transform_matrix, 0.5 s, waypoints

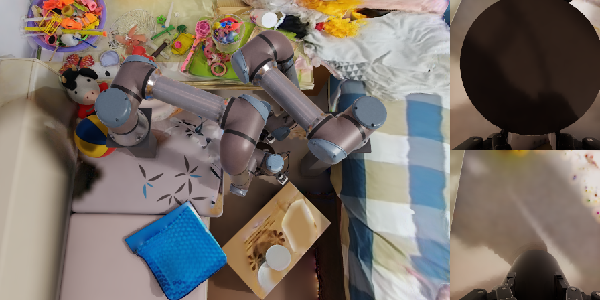R 90 -105 199, -25 2 -97, 29 -95 -9, 48. L -64 -157 206, 8 2 -100, 34 -94 1, 48. Camera -435 43 2004, 26 1 -97, 2 -100 0
right matrix: 0.923 0.295 -0.246 0.090 0.309 -0.951 0.020 -0.105 -0.228 -0.094 -0.969 0.199; gripper: 0.048
left matrix: 0.936 0.344 0.076 -0.064 0.344 -0.939 0.016 -0.157 0.077 0.011 -0.997 0.206; gripper: 0.048

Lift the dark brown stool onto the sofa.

right matrix: 0.919 0.299 -0.257 0.083 0.313 -0.950 0.015 -0.088 -0.240 -0.095 -0.966 0.338
left matrix: 0.935 0.344 0.083 -0.059 0.343 -0.939 0.020 -0.143 0.085 0.010 -0.996 0.344; gripper: 0.049
